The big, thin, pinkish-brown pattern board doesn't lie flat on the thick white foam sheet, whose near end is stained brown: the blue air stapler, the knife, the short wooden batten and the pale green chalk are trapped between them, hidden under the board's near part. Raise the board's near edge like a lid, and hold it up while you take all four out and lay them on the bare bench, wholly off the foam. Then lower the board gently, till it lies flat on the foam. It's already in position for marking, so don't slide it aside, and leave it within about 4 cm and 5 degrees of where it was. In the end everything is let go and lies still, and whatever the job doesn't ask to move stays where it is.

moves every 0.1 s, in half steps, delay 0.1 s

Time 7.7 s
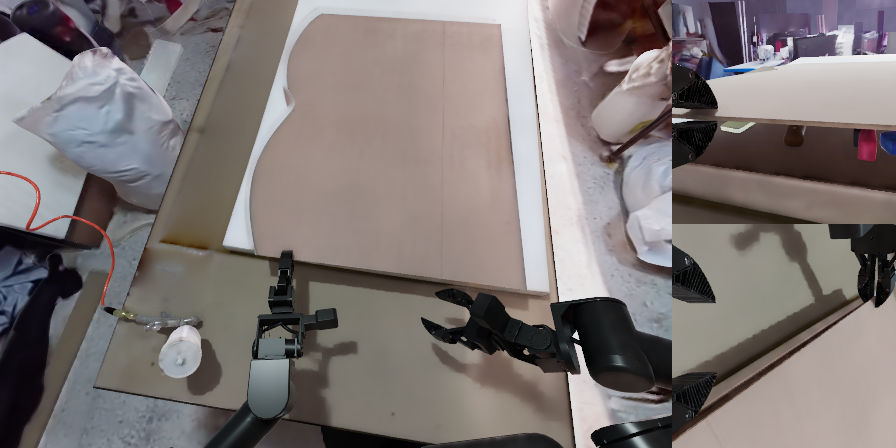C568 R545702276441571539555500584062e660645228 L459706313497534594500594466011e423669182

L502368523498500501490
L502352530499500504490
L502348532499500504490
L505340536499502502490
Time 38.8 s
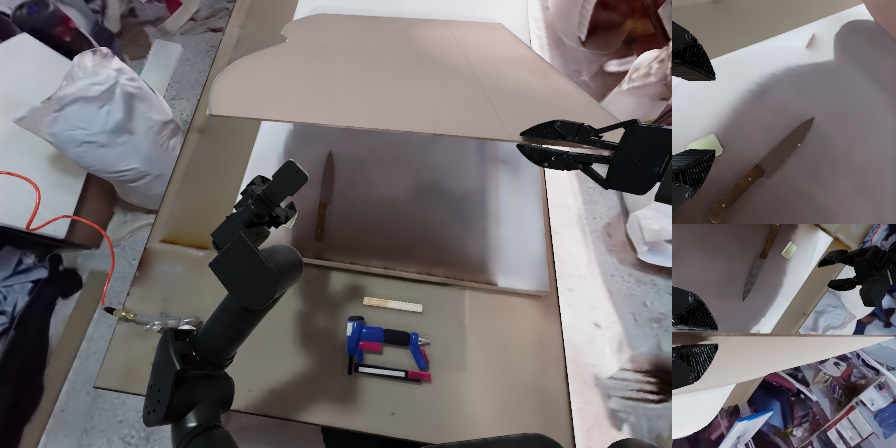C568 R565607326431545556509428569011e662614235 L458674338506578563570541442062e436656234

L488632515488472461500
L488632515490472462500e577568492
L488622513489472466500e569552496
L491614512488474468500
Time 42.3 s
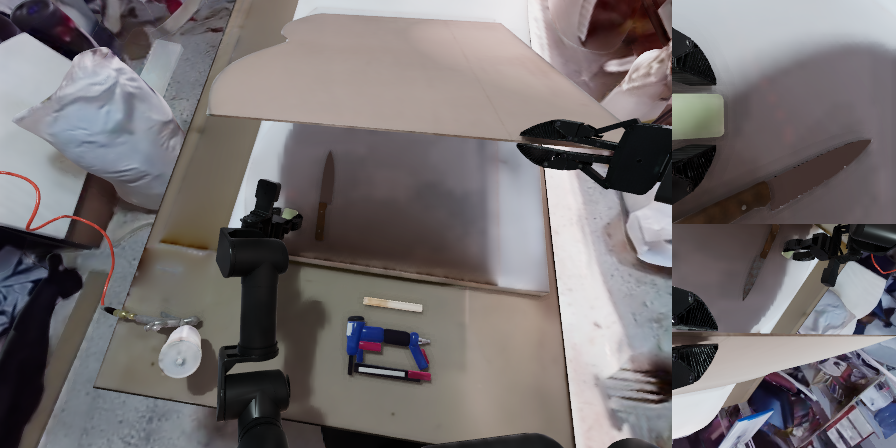C568 R565607326431545556509428569011e662614235 L456722347520579558594500467046e456673233

L497500497498500499462
L499500498500500500462
L498500499499500502462
L498486499
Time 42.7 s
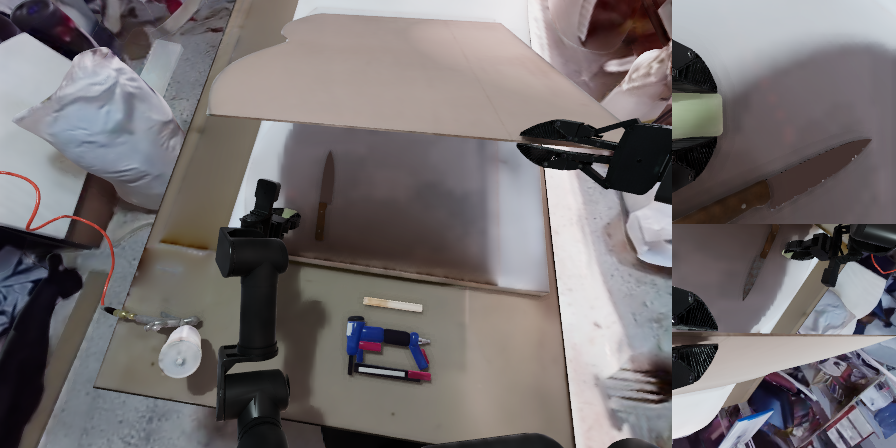C568 R565607326431545556509428569011e662614235 L456722347520579557594500467039e455672233

L498472499
L498454501
L499446504e477480508
L499464504e480484505
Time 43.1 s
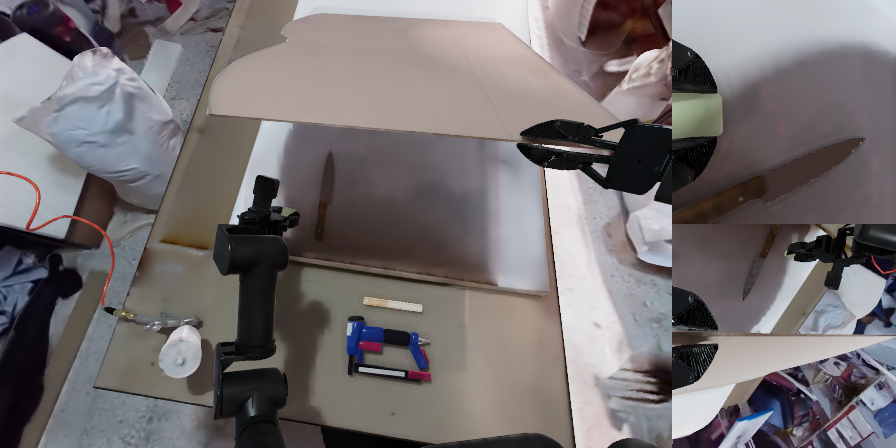C568 R565607326431545556509428569011e662614235 L456717346520580556594499467039e454671234

L497484503
hold
hold
L495498480
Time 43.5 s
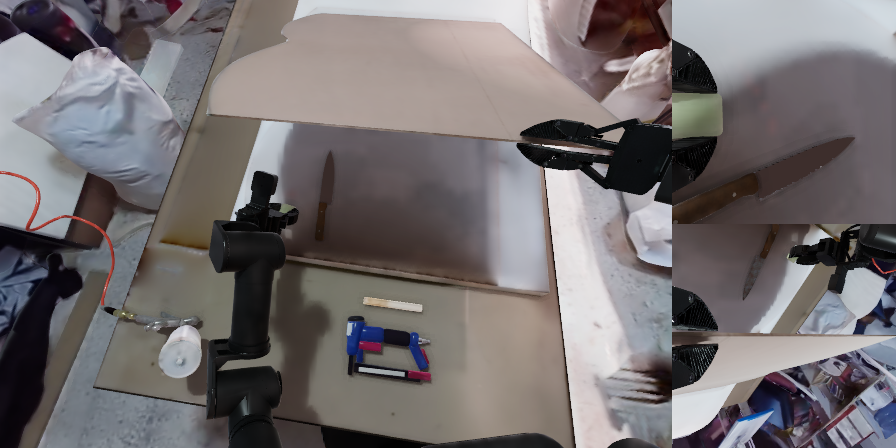C568 R565607326431545556509428569011e662614235 L455713347520580557594500467039e452670234

L492498461
L488504422
L485504394
L481504379
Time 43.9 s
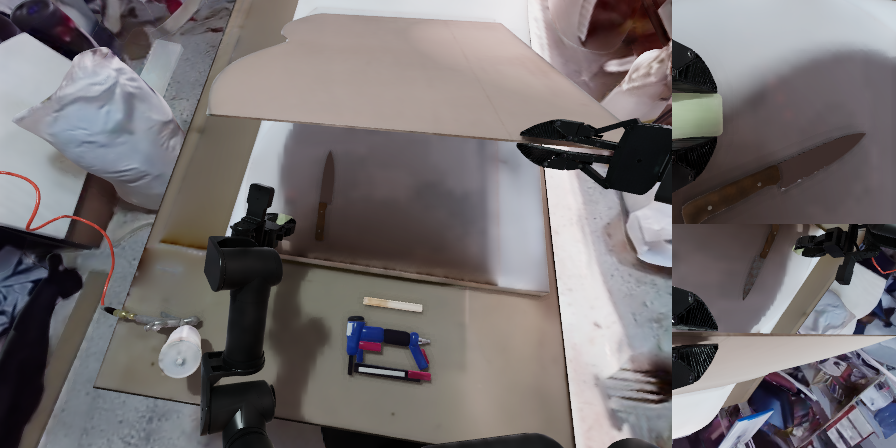C568 R565607326431545556509428569011e662614235 L453713336519580557594501467039e448674226

L483502373
L481512373
L480524374
L487556410
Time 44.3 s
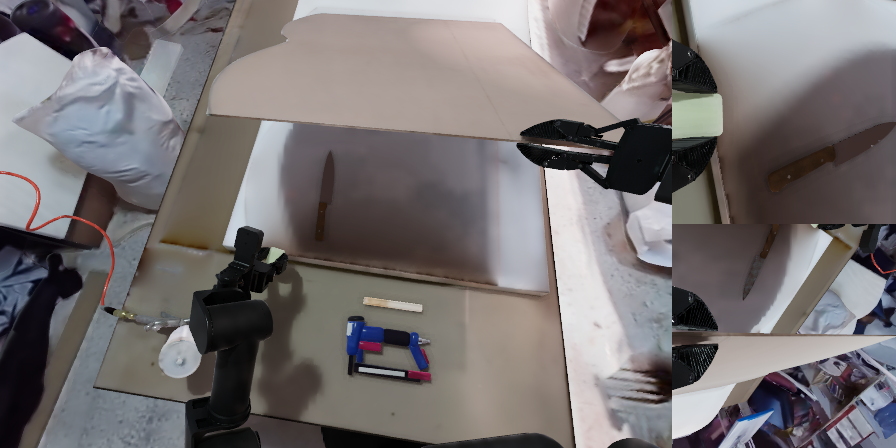C568 R565607326431545556509428569011e662614235 L449714310519580557594501467039e442682205

L493582448
L497582472
L496572484
L495550495
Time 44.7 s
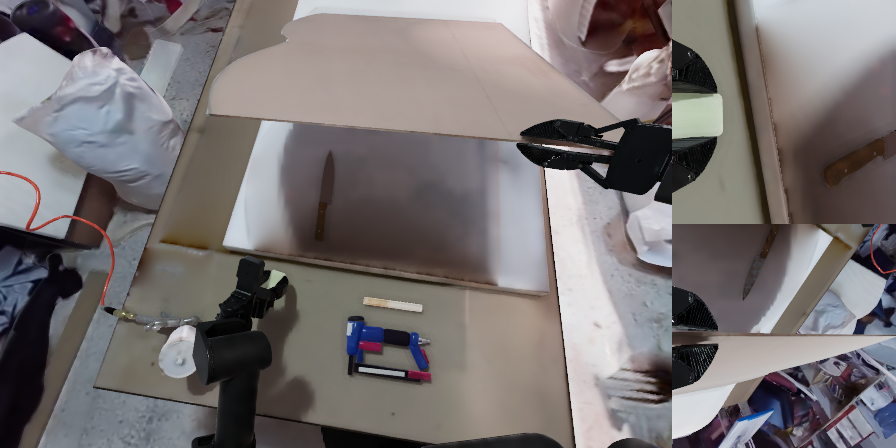C568 R565607326431545556509428569011e662614235 L448728301520580557594501466039e445686190

L497540495
L497520497
L497510497
hold
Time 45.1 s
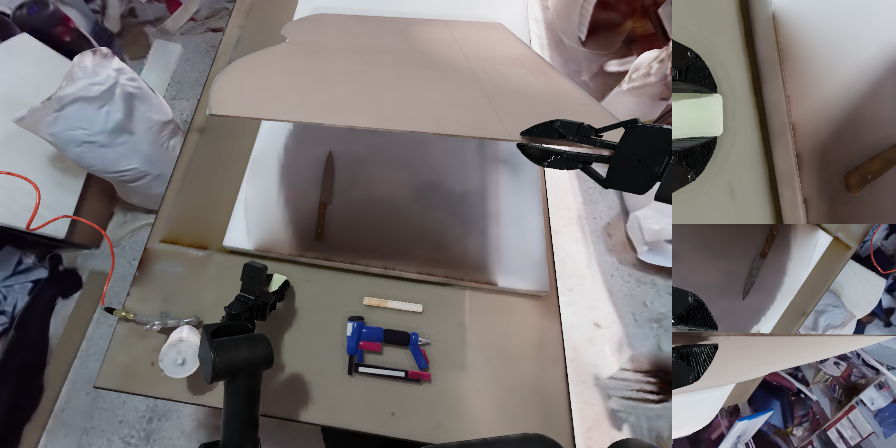C568 R565607326431545556509428569011e662614235 L448734300520580557594500467039e447688188

hold
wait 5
L500500500500500500515
L500500500500500500515
L500500500500500500513
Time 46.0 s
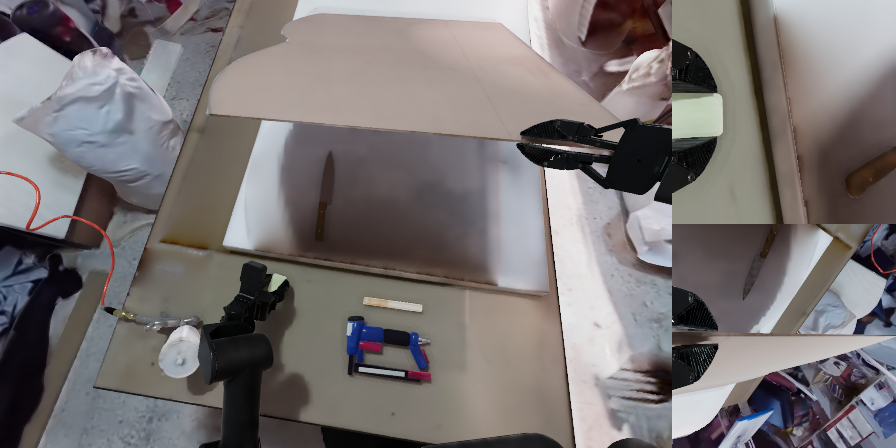C568 R565607326431545556509428569011e662614235 L448734300520580557594500467044e447688188

L500500500500500500506
hold
hold
hold
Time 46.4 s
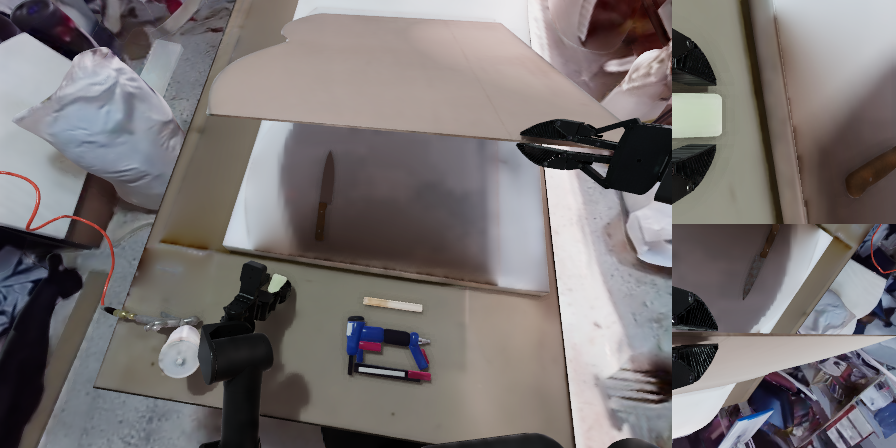C568 R565607326431545556509428569011e662614235 L448734300520580557594500467053e447688188

hold
L500480500
L500460500
L502418507
L506392510
L531398546506496500500
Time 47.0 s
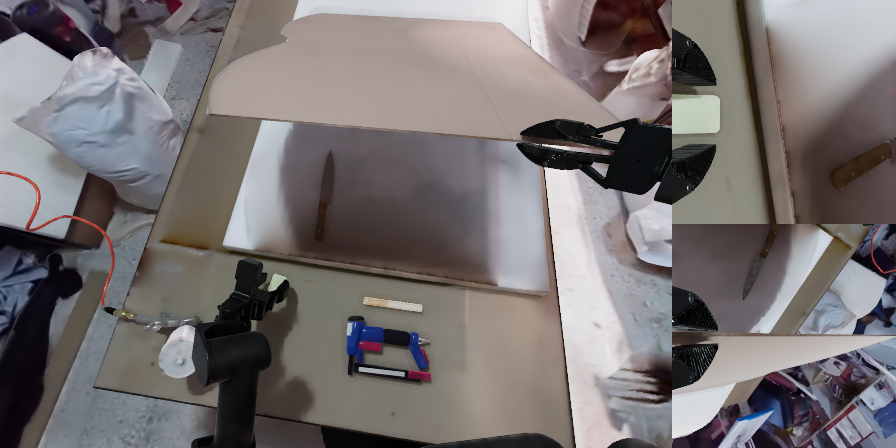C568 R565607326431545556509428569011e662614235 L447724300519581556595499468053e445686192

L556418575509490498500
L580454594509490498500
L592482606505486497500e634516611
L605492616505488495500e631498604
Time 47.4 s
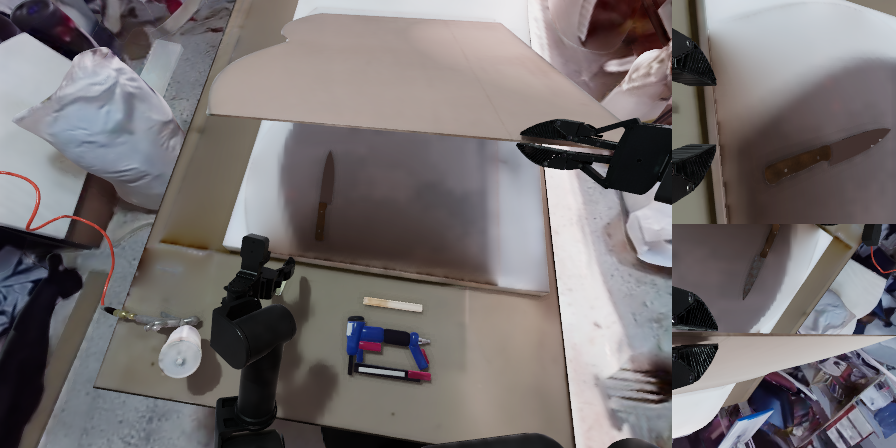C568 R565607326431545556509428569011e662614235 L455712314514578562597502476053e455687208

L596492611507490496500
L574496595507488498500
L570496587505488495500
L546492568504490499500
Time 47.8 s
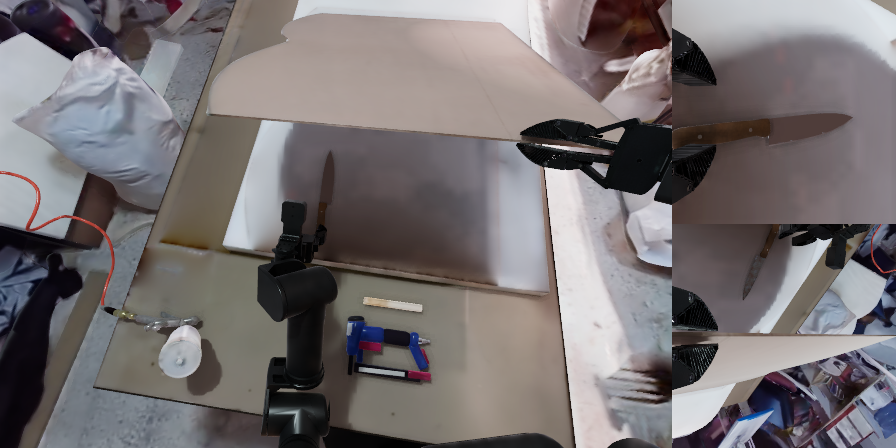C568 R565607326431545556509428569011e662614235 L473712334510574566599500485053e474685224

L540490559504492499500
L520490532
L502494509
hold
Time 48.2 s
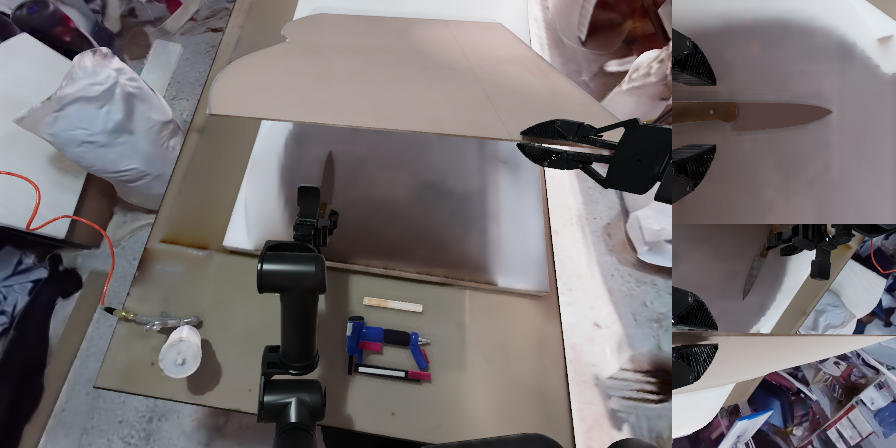C568 R565607326431545556509428569011e662614235 L480711343508573568599500489053e473681229

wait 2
L500510508
L500522516
L500536516
L502542515
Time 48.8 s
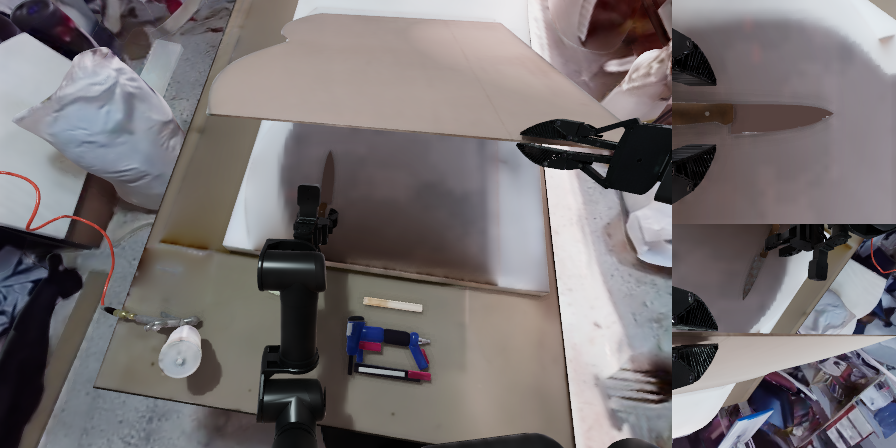C568 R565607326431545556509428569011e662614235 L479714346508573568599500489053e472681229

L502538507e479500494
L503534497e473502493
L495518497
L502506499
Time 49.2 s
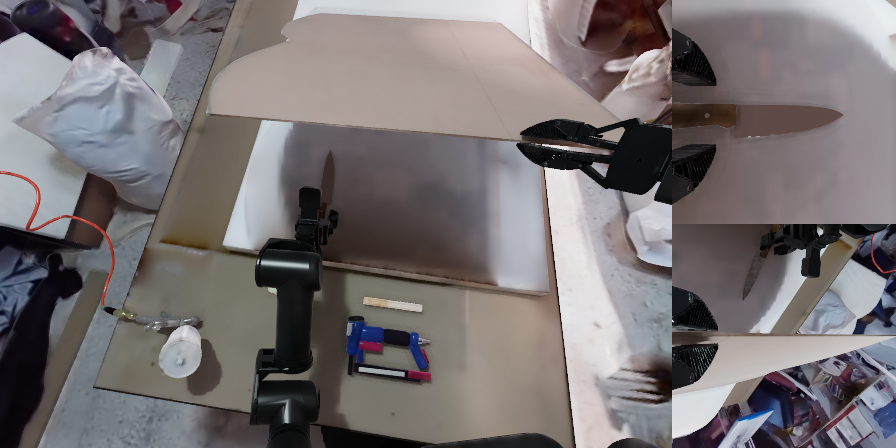C568 R565607326431545556509428569011e662614235 L479720347507573568599500489053e470681229

L504504499
hold
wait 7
L500500500500498500460
L500500500500498500460
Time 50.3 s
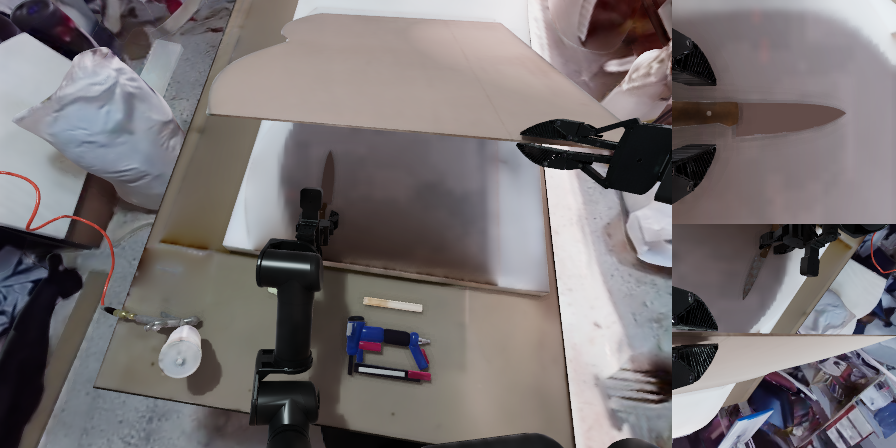C568 R565607326431545556509428569011e662614235 L480721347507573568599500489048e469681228

L500498500500500500460
L498498499500500500475
L498498499500500500477
L498498501500500500477
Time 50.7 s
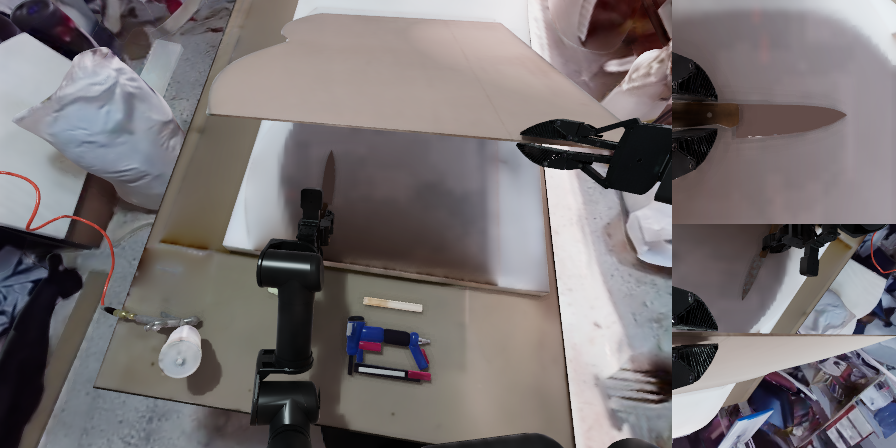C568 R565607326431545556509428569011e662614235 L480721347507573568599500489024e470681229

L498498501500500500477
L498484501
L500470500
L501452504
L502442507
L500460506e482488512
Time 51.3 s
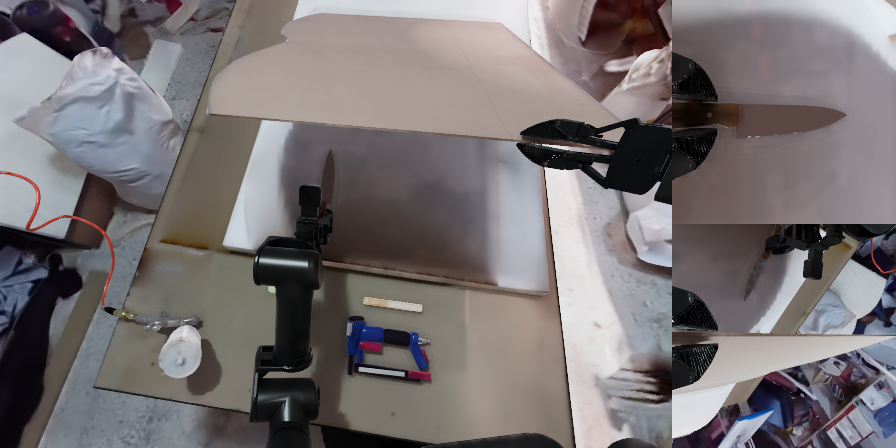C568 R565607326431545556509428569011e662614235 L480716346507574567599500489024e469680230

L500482506e482494504
L495496503
L501496502
L501496502
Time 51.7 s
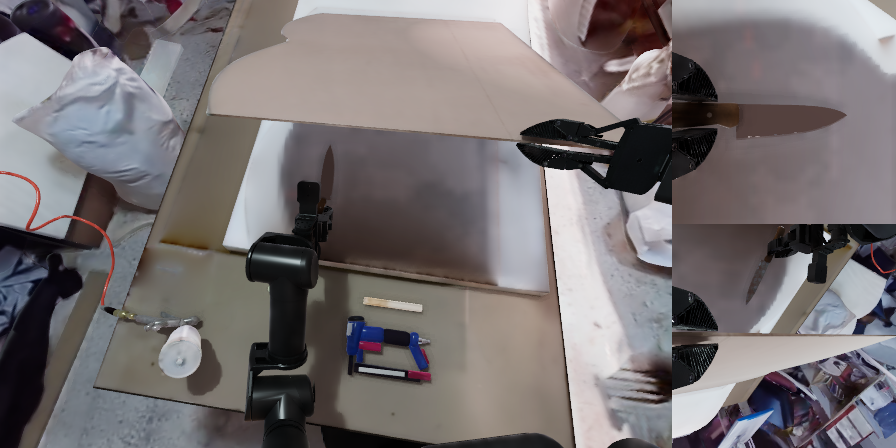C568 R565607326431545556509428569011e662614235 L480712346507573568599500489024e467679231

L501496502
L501496502
L501496502
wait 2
L496500482500502500490
L493500463500504500490
L485508425498510499490
L482508400498514499490e434530422
L472506383500516500490e422526404
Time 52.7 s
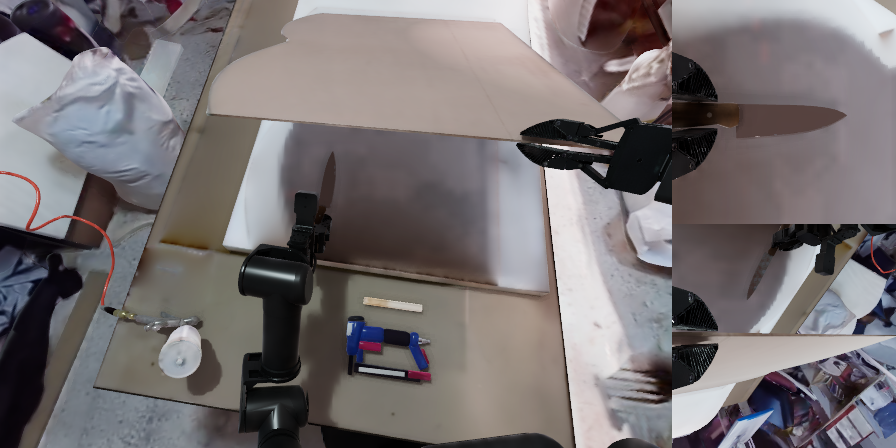C568 R565607326431545556509428569011e662614235 L479711337511573568599500484024e462682224

L469506376499516502490
L473508370499516502490
L477506371498518499490
L470506372498518499490
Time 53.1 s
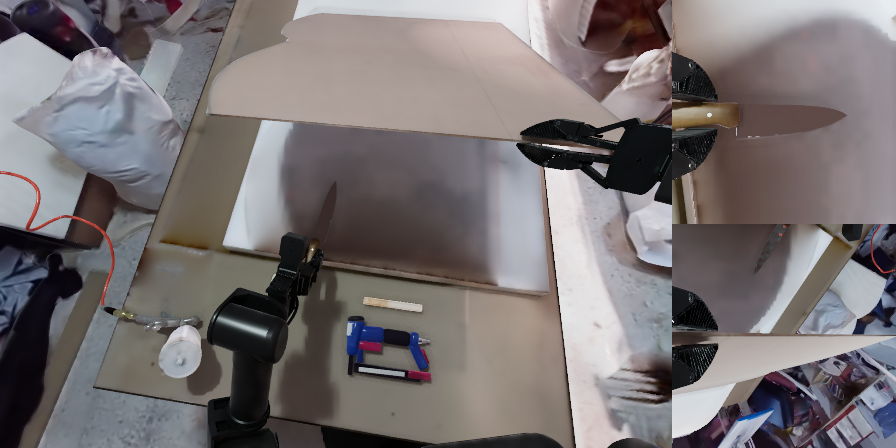C568 R565607326431545556509428569011e662614235 L474712312520573566596500471024e447685203

L470504374500516500490e419464364
L471506370499516502490e421442354
L467508369497516503490
L473510368496518501490
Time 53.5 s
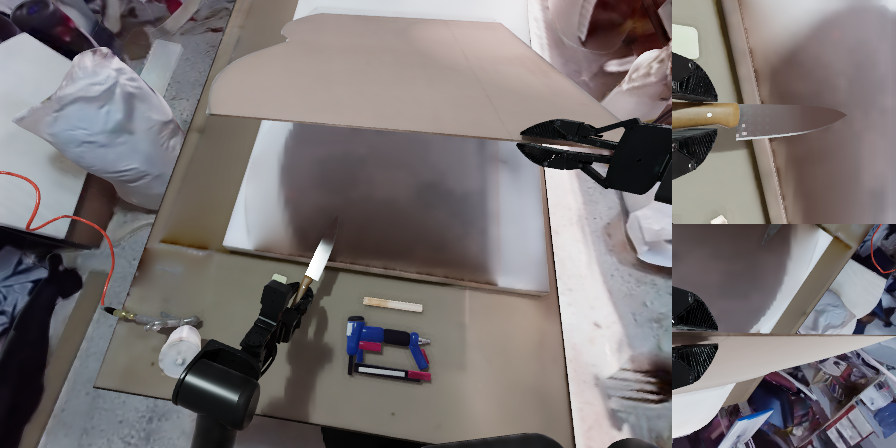C568 R565607326431545556509428569011e662614235 L469711287528572564591500459024e433677175

L473510368498516501490
L471524370497514503490
L473540368493516502490
L481568404494510500490
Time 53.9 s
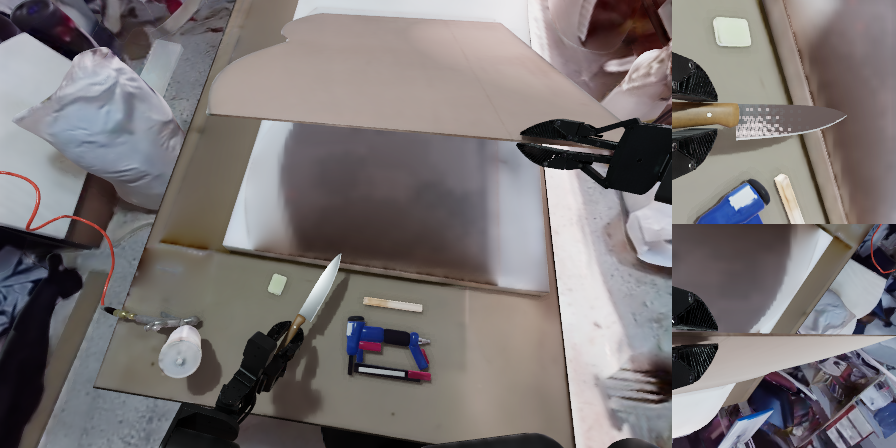C568 R565607326431545556509428569011e662614235 L464712262536571560585502448024e429659146

L487590441
L495586464494500498490
L500570477
L499550489
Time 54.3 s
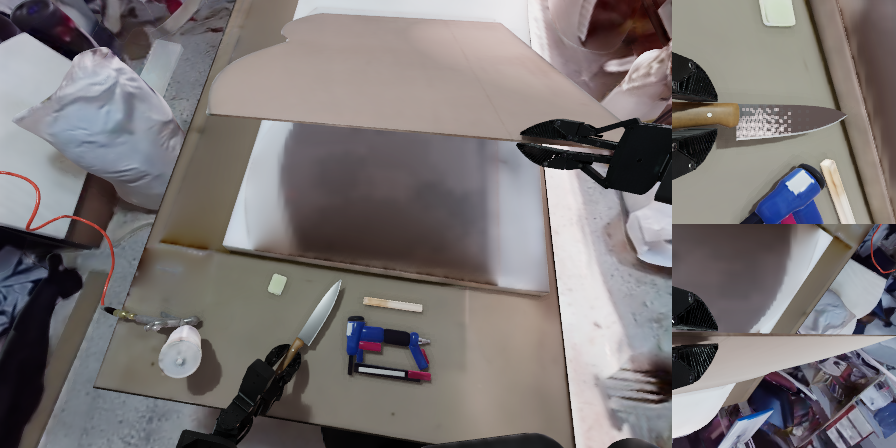C568 R565607326431545556509428569011e662614235 L462727252537572558584501445024e433652136

L500538494
L499520498
L499508498
L496502499
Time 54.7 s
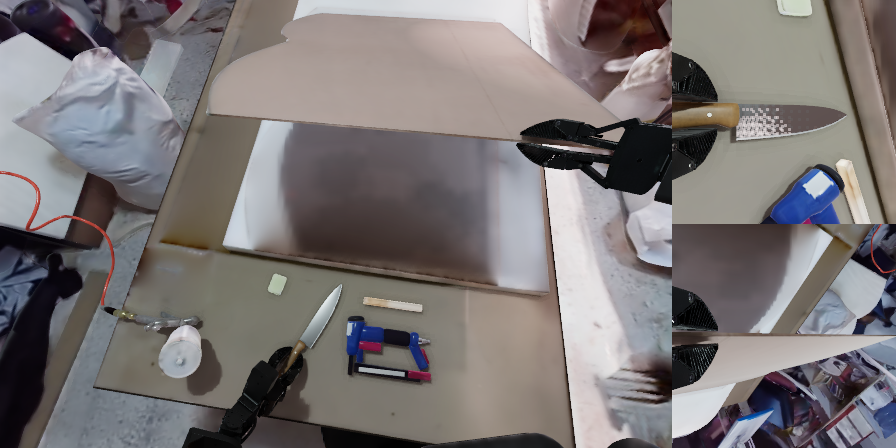C568 R565607326431545556509428569011e662614235 L463733251538573557584500445024e433653137

L496502499
L496502499
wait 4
R500512494502500501490 L500500500500500500525
R499524487 L500500500500500500525
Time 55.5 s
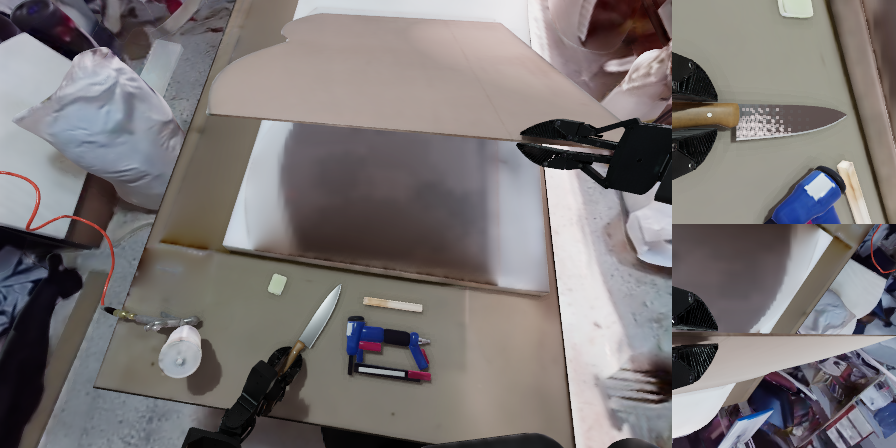C568 R565607326431545557509428568011e663614234 L462733251537573557584500445025e432653137

R499552475504500499490 L501502498500500500522
R496568468506500500490 L501502498500500500509
R496590460507500498490 L501480498
R496602455509500498490 L501458498
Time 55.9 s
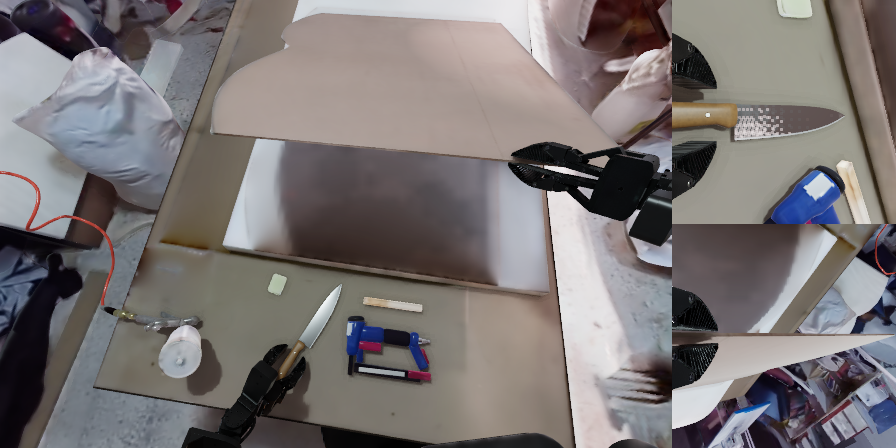C568 R564616321431541559509424564010e665617226 L462732251537573557584500445047e432653137

R497616451509500498490 L501432502
R495624449507500498490 L502422501
R495628451507502498490e499484434 L501434502
R496632453507502498490e497472449 L499454502
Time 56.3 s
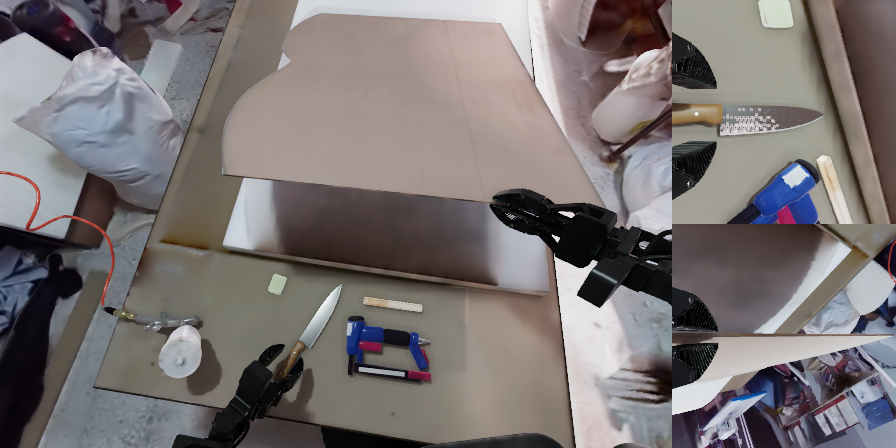C568 R563637312431536563508417555010e666619211 L462720251537573557584500445048e433650135

R498636454505500497491 L500478500
R499638456502500499491 L500492500
R499638458502502499491
R496638460502502499491
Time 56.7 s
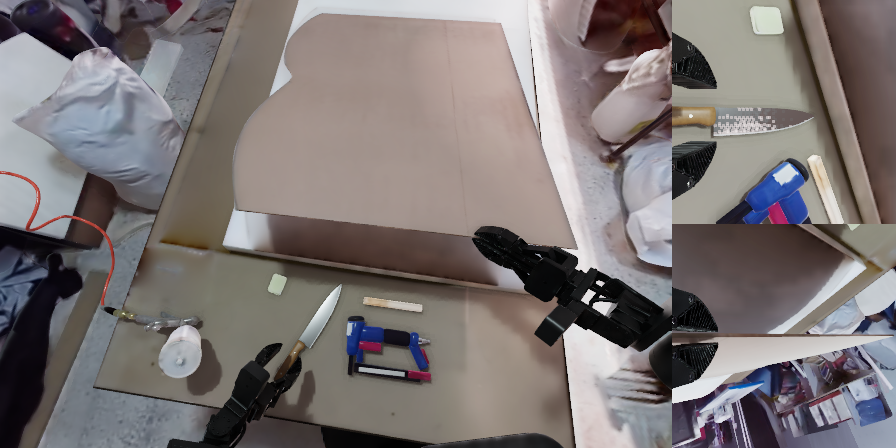C568 R562660305432530567507412546009e666616207 L462716251537573558584501445048e434650134

R498638462504500499491e500508570
R499638465505500497491e496524584
R501640467505500497491
R500638469505500497491
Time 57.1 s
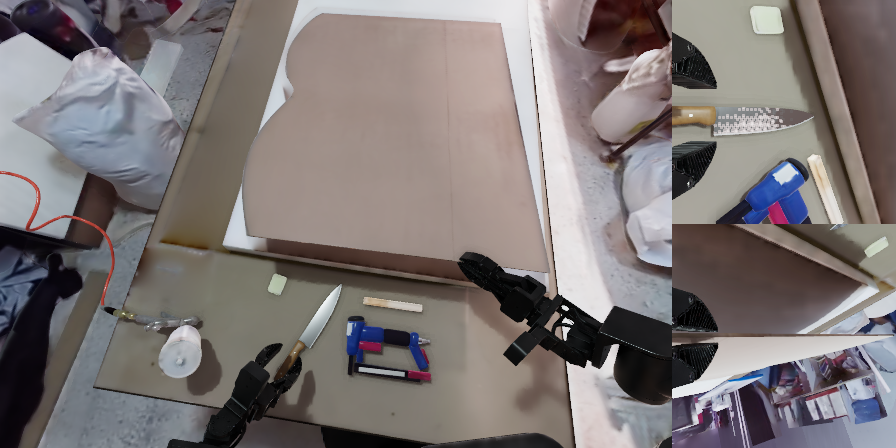C568 R561685300432525569506408538010e666619221 L462716251537573557584501445048e434650134

R499628473505502497491
R498616477505500497490
R498596479505498497490
R497580481504498499490 Le491492504
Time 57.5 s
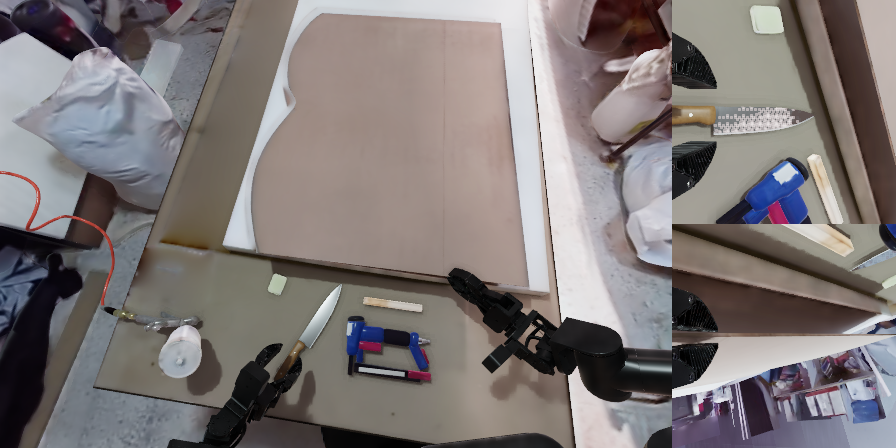C568 R561708298433521571505405532010e661632236 L462716251537573557584501445048e434650134

R498560483502500499490 Le491490504
R498544483501500498490
R500526484
R500514485
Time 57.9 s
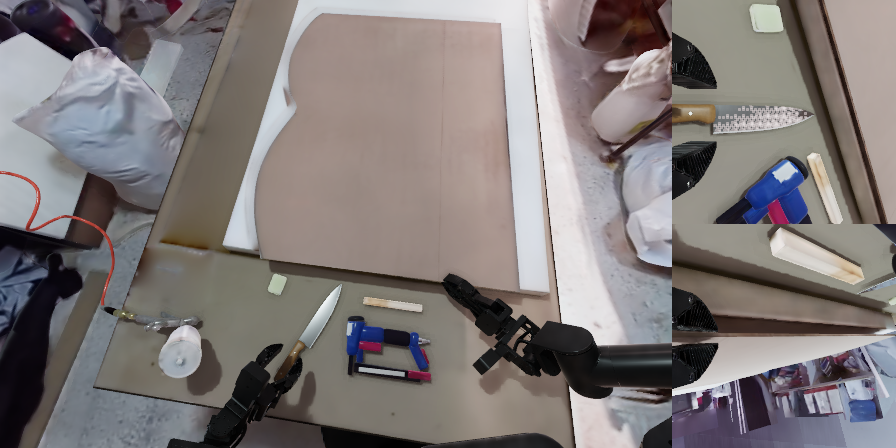C568 R561717297433519572504404529010e657639242 L462715251538573557583500445048e433649134

R500508485
R502508486
R501508488
R501508488
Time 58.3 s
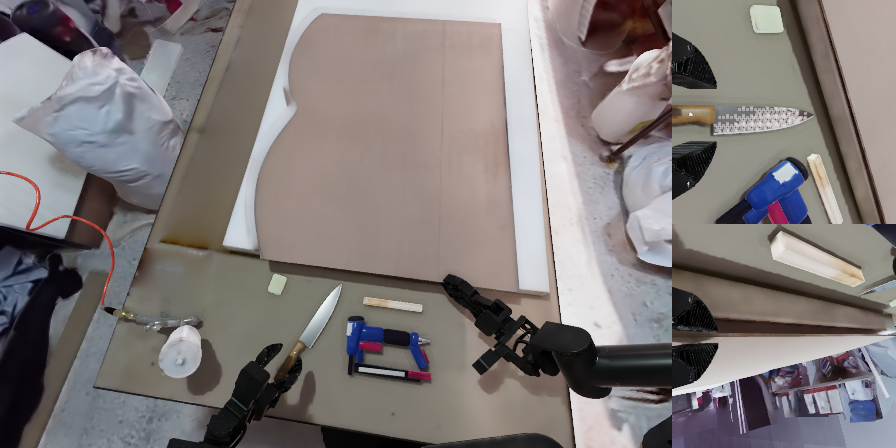C568 R561718297433519572504404529010e657639242 L462716251537573557584501445048e433649134

R502508486
R501506488
R501506490
R501504490
R501504490
R499506487
R498508483
R498510479
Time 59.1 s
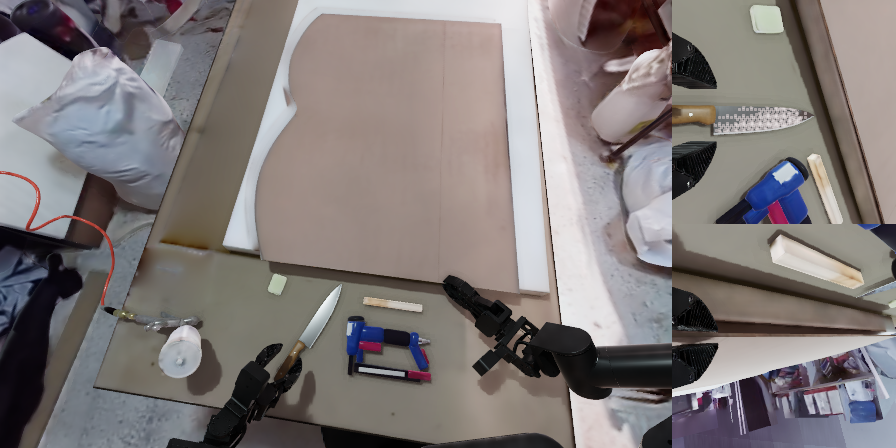C568 R561718296433519572504404529010e657640242 L462716251537573557584501445048e433649134

R498512479
R499516481500498500490
R498518483
R499516487
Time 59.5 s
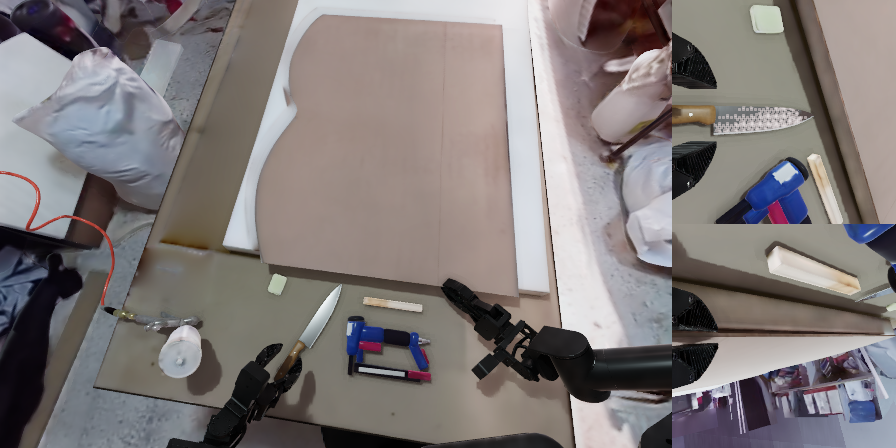C568 R561720294433518572504404528010e656641243 L462716251537573557584501445048e433649134

R499516489
R498516491500500500490
R498514491
R500510492
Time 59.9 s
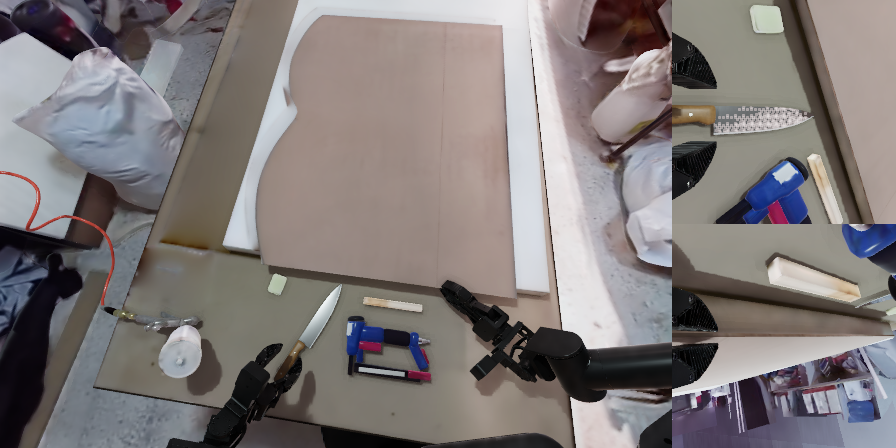C568 R560723294433518572504404528010e655643244 L462716251537573557584501445048e433649134

R502510492
R502508492
R502506492
R502506492
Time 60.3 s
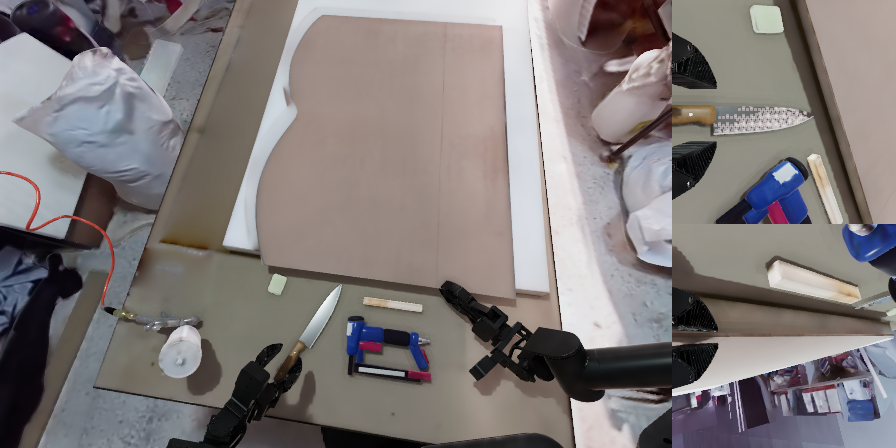C568 R560723294433517572504404527010e655643244 L462716251537573557584501445048e433649134

R502506492
R502506492
R502506492
R502506492
R502506492
R502504492501500498518
R502504492501500498518
R502506494498500499515
R502506499498500499506
R502504501
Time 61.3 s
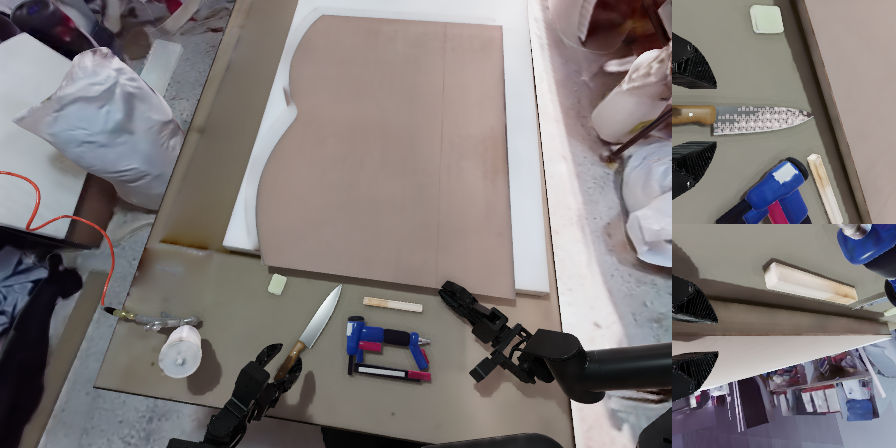C568 R560723293433517572505404527026e655644244 L462716251537573557584501445048e433649134

R502504501
hold
hold
R509500484
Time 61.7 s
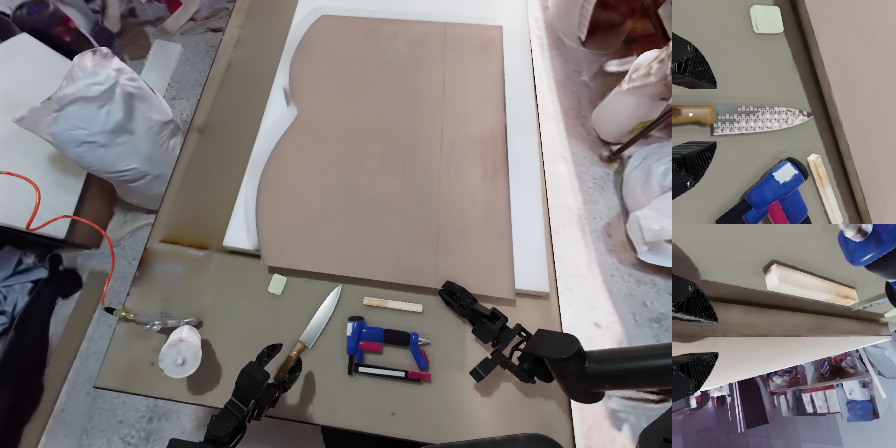C568 R560724293433518572504404527027e655644244 L462716251537573557584501445048e433649134

R516500465
R525494447
R529488439
R525470447
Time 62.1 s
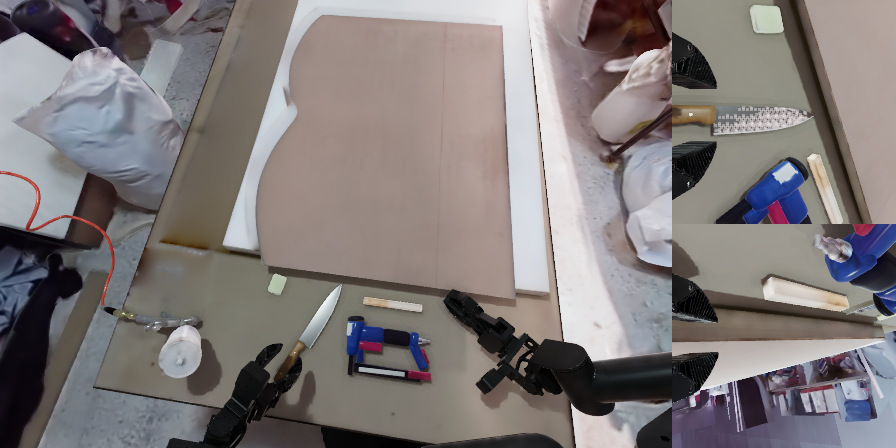C568 R563723285433517572504404527027e657642241 L462716251537573557584501445048e433649134

R520452456
R515454469
R512468478
R505484491
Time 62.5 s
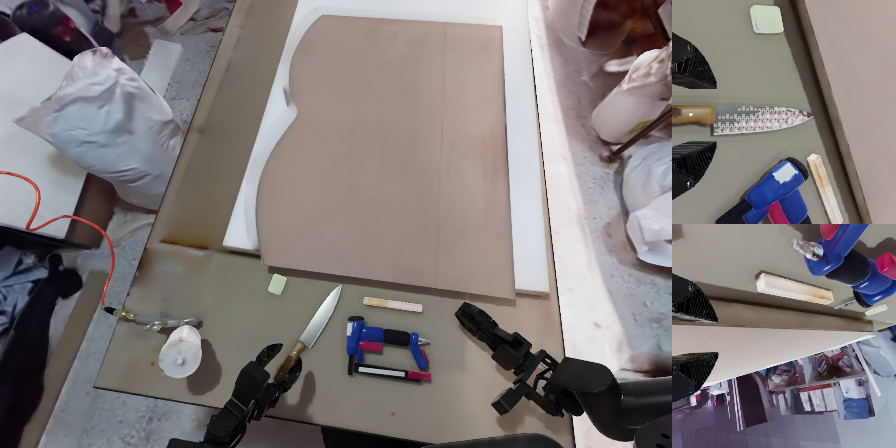C568 R567715277433518572504404527027e661636234 L462716251537573557584501445048e433649134

R503494497
hold
hold
hold
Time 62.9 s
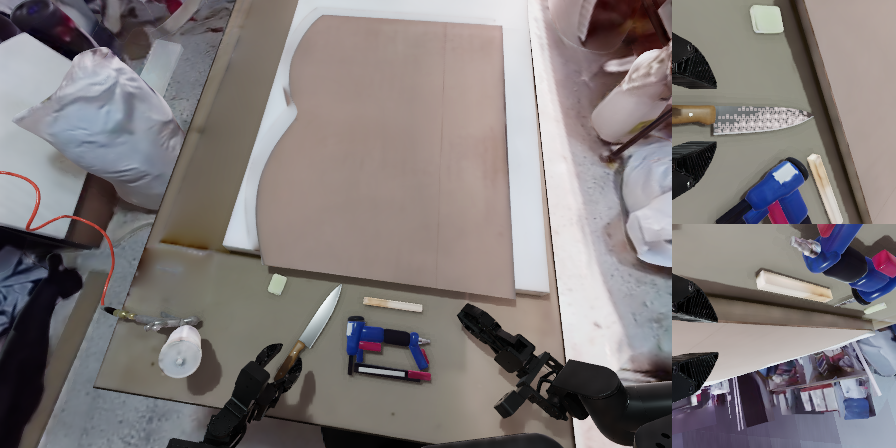C568 R568714277433518572504404528027e662634233 L462716251537573557584501445048e433649134

hold
hold
hold
hold
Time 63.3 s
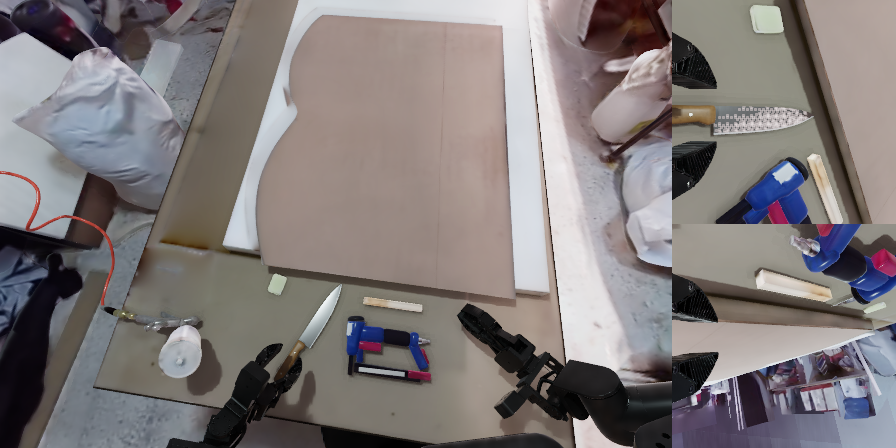C568 R568714276433518572504404528027e662634233 L462716251537573557584501445048e433649134

hold
hold
hold
hold
